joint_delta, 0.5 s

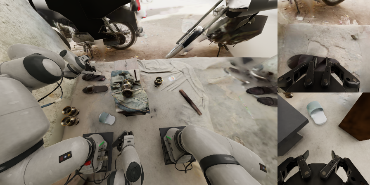R joints -29 -52 147 -136 122 178 -35, 30 100 87, 33 23 -91, 64 -77 4, 89. L joints 21 60 -8 -85 -17 158 33, 744 467 101, 31 -13 -94, -5 -99 13, 40. Camera 97 5 864, 40 -7 -91, -7 -100 5

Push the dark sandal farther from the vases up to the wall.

R500500500500500500500501 L507678476738545479591501
